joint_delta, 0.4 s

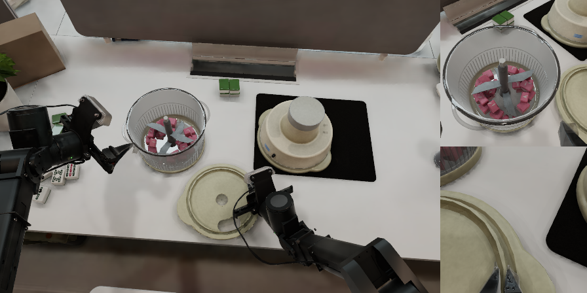R joints 35 107 39 37 4 5, 375 -53 38, 73 43 -52, 49 -87 -4, 6. L joints 12 83 75 -39 40 36, 392 275 254, 62 -53 -58, -65 -76 1, 87. Camera 62 18 901, 44 3 -90, 8 -100 1

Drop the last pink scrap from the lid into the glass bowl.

R503547491559512504494 L500500502500489496501
